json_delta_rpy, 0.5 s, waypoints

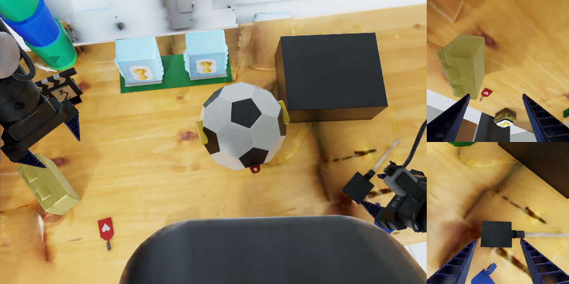R 245 -352 45, 43 44 -79, 73 -68 2, 71. L 337 312 123, -28 -9 -95, 68 -72 -13, 84. Camera 139 2 888, 26 -1 -97, -4 -100 0

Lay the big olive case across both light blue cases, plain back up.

{"right": {"position": {"x": -4.4, "y": -4.6, "z": -3.5}, "rotation": {"roll": 0.6, "pitch": 0.3, "yaw": -1.9}, "grip": 0.70}, "left": {"position": {"x": -35.3, "y": 60.7, "z": -10.5}, "rotation": {"roll": -9.8, "pitch": 3.1, "yaw": -7.7}}}
